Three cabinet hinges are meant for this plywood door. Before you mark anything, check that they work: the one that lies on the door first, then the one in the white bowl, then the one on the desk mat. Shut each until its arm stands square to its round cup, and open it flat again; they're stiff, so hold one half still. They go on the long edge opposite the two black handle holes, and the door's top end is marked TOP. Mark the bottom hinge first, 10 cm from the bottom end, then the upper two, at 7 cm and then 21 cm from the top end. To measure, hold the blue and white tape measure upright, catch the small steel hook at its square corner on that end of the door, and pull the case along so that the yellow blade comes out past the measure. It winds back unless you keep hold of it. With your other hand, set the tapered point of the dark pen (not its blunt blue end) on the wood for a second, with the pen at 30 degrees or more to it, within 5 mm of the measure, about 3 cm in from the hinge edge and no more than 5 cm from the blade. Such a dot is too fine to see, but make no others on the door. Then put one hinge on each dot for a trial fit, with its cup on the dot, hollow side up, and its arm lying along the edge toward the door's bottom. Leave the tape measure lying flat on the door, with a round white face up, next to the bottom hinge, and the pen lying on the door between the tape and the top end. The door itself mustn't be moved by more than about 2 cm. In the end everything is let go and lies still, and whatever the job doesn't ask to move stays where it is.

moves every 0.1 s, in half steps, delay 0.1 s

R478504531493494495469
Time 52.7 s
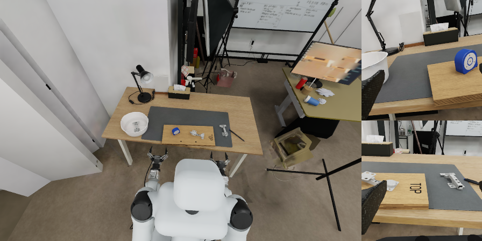C552 R576761382508502600600496492101e568763218 L467760393505500600600508495101e452761226

R456506562489486492469
R441498583484476488478e602562599
R438502588477470484495e631560627
R443494580478466479500
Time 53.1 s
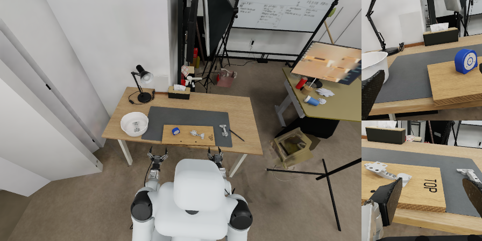C552 R566764397494517598599488508070e580771234 L467760393505500600600508495101e452761226

R452494571477466481500
R469494554482474485500
R478492541488480486500
R477502533485480487500e701408615
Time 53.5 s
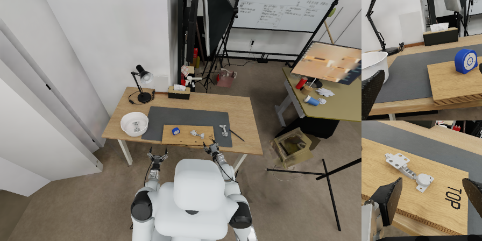C552 R558764408477533592593480530070e604771259 L467760393505500600600508495101e452761226

R479502534482480487500e743348635
R487512532479478481500e699332641
R490510535481478479500e630348628
R493502534484480481500
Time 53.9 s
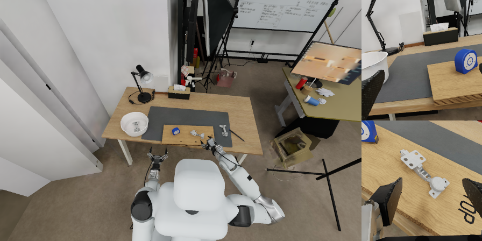C552 R552765414466547581585479547070e634749282 L467760393505500600600508495101e452761226

R489500529486482485500
R490502527486484488500
R492502526486484488500
R493500527488482486500e515402572
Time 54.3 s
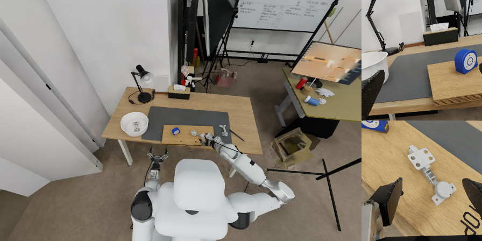C552 R548766418460559571576478561070e643729299 L467760393505500600600508495101e452761226

R495500528486482485500
R498500530486482485500
R493500531485482487500
R490502535480478483500e472394585
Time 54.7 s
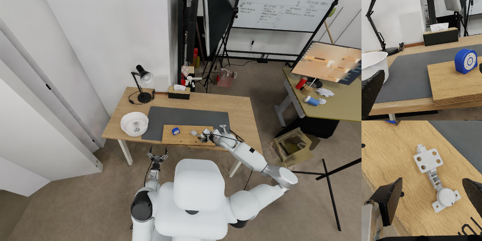C552 R545767422456570557564480574070e641711315 L467760393505500600600508495101e452761226

R488502538475472480500e454390597
R495498545478472479500
R498498548478476479500
R496502541477476481500e414422586
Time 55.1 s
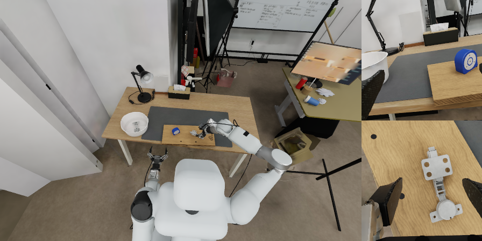C552 R540768427457584532543488589070e630693333 L467760393505500600600508495101e452761226

R493500541477474481500e400420583
R502500543479476481500
R500500542480478483500
R505502531488490489500
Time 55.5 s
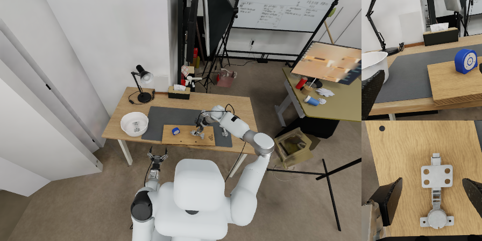C552 R536768432463592507522501598070e613682347 L467760393505500600600508495101e452761226

R511500520
R513500506
R504500501
R504502501
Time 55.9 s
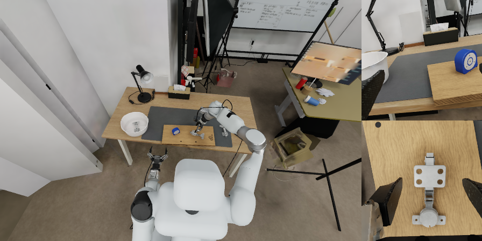C552 R538768435465593507522501597070e606682351 L467760393505500600600508495101e452761226

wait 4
R494526501
R489550502
R482566497500500500500
R481566499
R482550497
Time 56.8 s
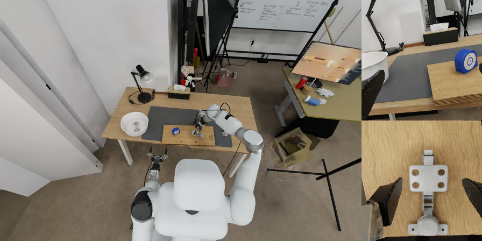C552 R536780436465593508523500597070e605686352 L467760393505500600600508495101e452761226

R487534498
R493516503500500503460
R494508501500500503460e494488501
R494500501502500501460e494484501
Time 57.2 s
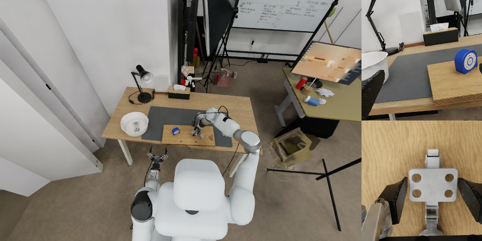C552 R534784435464593508523501597050e604689353 L467760393505500600600508495101e452761226

R500500500501500498460
R498500499500500500460
R498500499500500500460
hold
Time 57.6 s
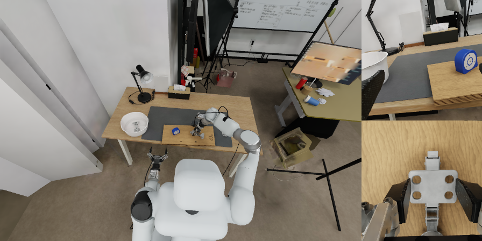C552 R534784436464593508523500597050e603687353 L467760393505500600600508495101e452762227

R498480499 L534506511497510493460
R498458499500502503490 L565512522496522485460
R493444500508506513490 L593518531495530479460e430530558
R490442498514508522490 L604524537493534478460e415534575
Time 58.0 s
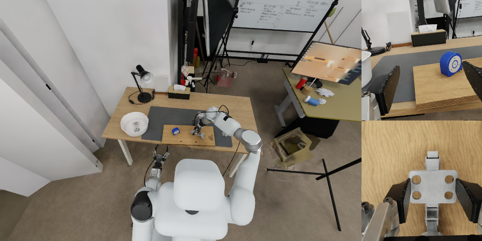C552 R534778436461592511526499597050e608686350 L478761396518501598598497482059e448765233

R486450488517512532490 L614526536493536478468
R479452485520514538490e587516439 L611526537493536478481
R478458479520514538490e581524437 L610526538493536478494e462536596
R478460479520514538490 L607526539493534478500e459532603
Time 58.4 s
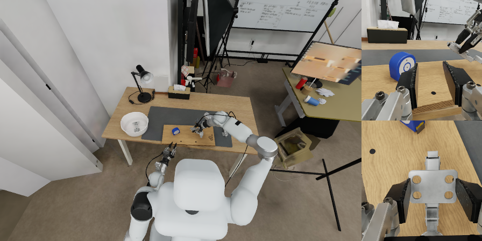C552 R532768435443577529537493593050e624689339 L501765403543500590588479458028e440773249

R476458478520514538490 L605526535494532481500
R479458478520514538490 L596524534494530481500
R476456478521514539490 L565518526496522485500e493516569
R479458481520516538490 L539514518496512492500e484506550
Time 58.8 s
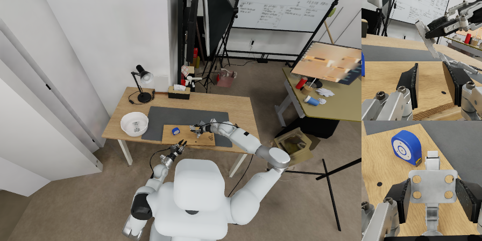C552 R529759432429552547550492586050e636697327 L519768409560496580574465442028e436778265

R481458479520514538490 L520512507498506499500
R481456482521514539490 L508506503
R484466484517514534490e514550466 L500506500
R484470484514512529490e507548476 Le479494509
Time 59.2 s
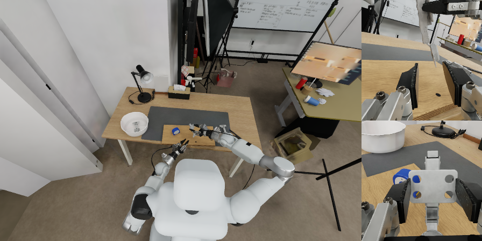C552 R526750430425524561562494579050e641705319 L521769410562496578572465441028e434778270

R490480490507506517490 Le480494511
R496494495501500506490
R502492501
R502492504
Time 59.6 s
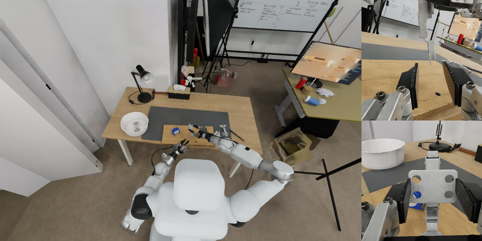C552 R524749428424517563564497577050e641710317 L521769410562496578572465441028e433778270

R500492503
R500492503
R499496502
R499496502
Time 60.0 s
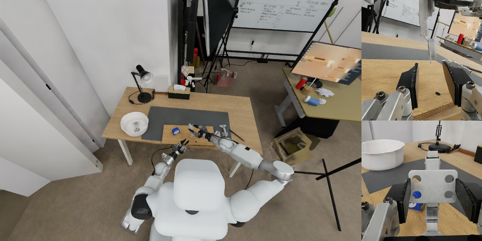C552 R524748428424517563564497577050e641710316 L521769410562496578572465441028e433778271

R500498500
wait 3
L515502513500500497500
L529504525
L536502533498500496500
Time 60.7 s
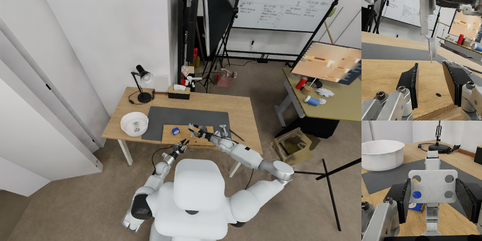C552 R524748428424517563564497577050e641710316 L524770412562496578572464441028e434778273

L536500535e513508548
L529498528e500504544
L522498521
L514500512501502498473
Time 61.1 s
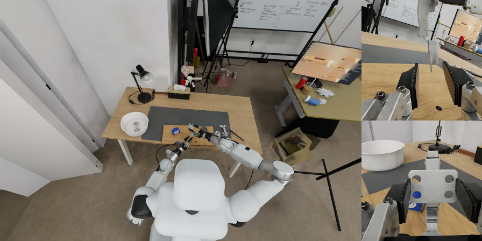C552 R524748428424517563564497577050e641710316 L530770418562496578572463441028e436780280

L507500507501500498473
L504502501500500500484e488496511
Le486496510
hold
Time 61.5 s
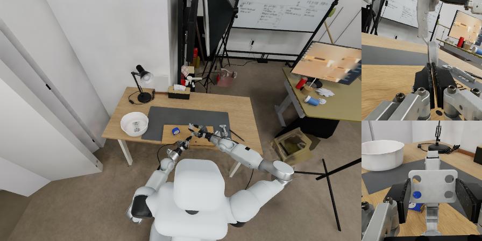C552 R525748428424517563564497577050e641710316 L530770419562495578571462441002e436780283

hold
hold
L499502502509500511499
L495502504518498523499
L494502505525498530499
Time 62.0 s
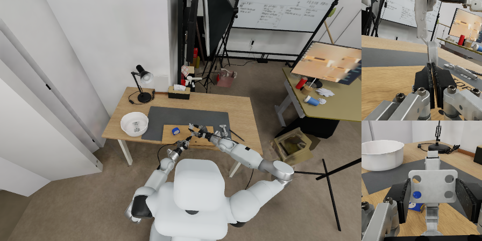C552 R525748428424517563564497577050e641710316 L530770419562495578574472439002e433779284

L493502507529498535499
L493500507531498536499
L493500507531498536499
L493498507529498535499
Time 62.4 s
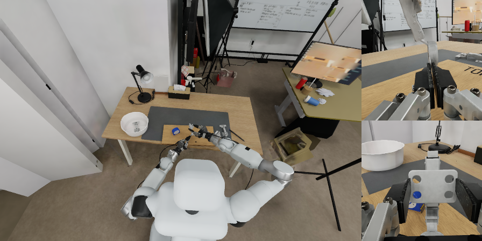C552 R525748428424517563564497577050e641710316 L528771420562494578578507438002e428777288

L494498505529498535499
L494496505532498535499
L494496505532498535499
L495494507529498535499
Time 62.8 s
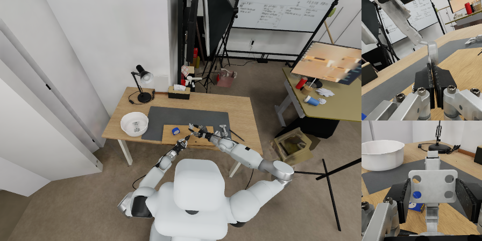C552 R525748428424517563564497577050e641710316 L527770422562493578573541445002e423774292

L497494505529498535499
L495492504531498536499
L496492502531498536499
L496492502529498535499
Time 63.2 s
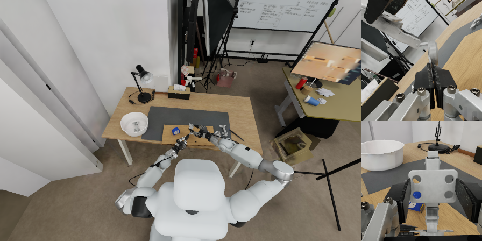C552 R525748428424517563564497577050e641710316 L525770423563492577559570460002e418771295

L497492500529498535499
L497490500531498536499
L500490500531500536499
L500490500525500530499
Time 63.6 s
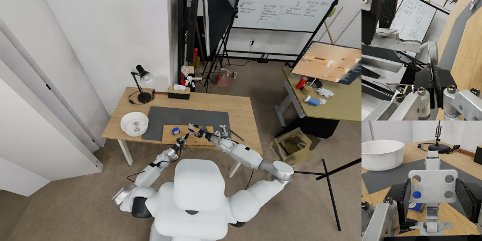C552 R525748429424517563564497577050e641710316 L524768424564491577537590479002e414768299

L501492498523498526499
L502494497513500516499
L505496493
L506496495e503504495
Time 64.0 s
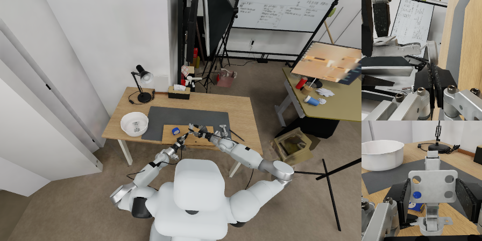C552 R525748428424517563564497577050e641710316 L523767425564492577526596489002e412766300

L506496495e506506495
L506496495
L505496493
L505496493
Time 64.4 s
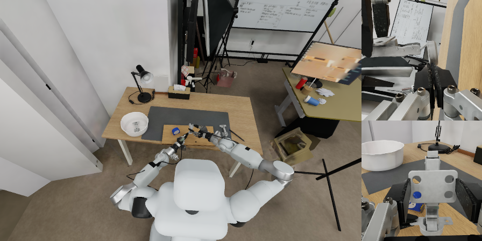C552 R525748428424517563564497577050e641710316 L523767425564492576526596488002e413767300

L506496495
L506496495
L505498496
L505498496
L505498496
L505498496
L505498496
L505498496
L505498496
L505498496
L505496496
L505500496490502486499
L506504495480502473499
L504506498473502466499
L502510501469502464499
L498512503469500464499
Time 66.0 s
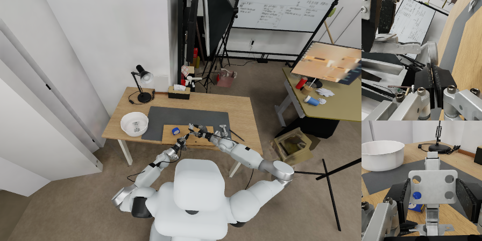C552 R525748428424516563564497577050e641710316 L525768423564491576546583470002e416770297

L498512503469500464499
L498512503467502464499
L498512503467502464499
L498510503469500464499
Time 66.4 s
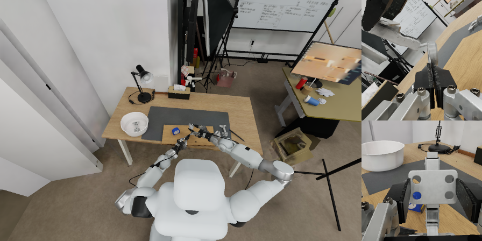C552 R524747428424516563564497577050e641710316 L527769421564492576565558451002e421773293

L498512503468500463499
L498512503467500464499
L498510503467500464499
L499508502467500464499e535516475
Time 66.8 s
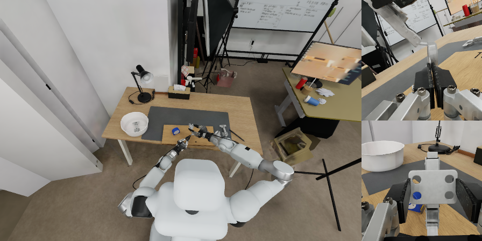C552 R525747429424516563564497577050e641710316 L529770420563493577576524440002e426776289

L497508500467500464499e536516474
L496508502467500464499
L496506502467500464499
L496506502467500464499
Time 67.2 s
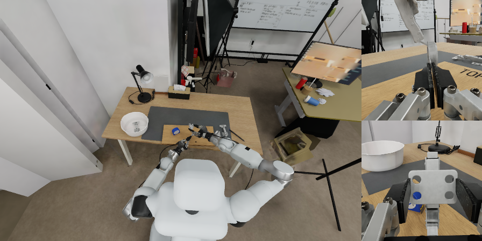C552 R525748429424516563564497577050e641710317 L531769419563494577576488436002e433779285

L496506502467500464499
L495506504472500470499
L495506504477500477499e501500498
R500500500500500500523 L494506505485498487499e485496507
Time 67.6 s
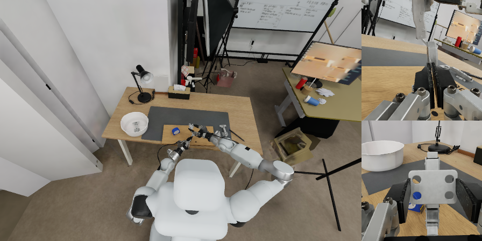C552 R524748429424517563564497577050e641710317 L532769417563494577568457441002e437780282

R500500500500500500523 L493508507492498497499
R502500501500500500520 L493506507
R502500501500502500506 L497504505
L497504505
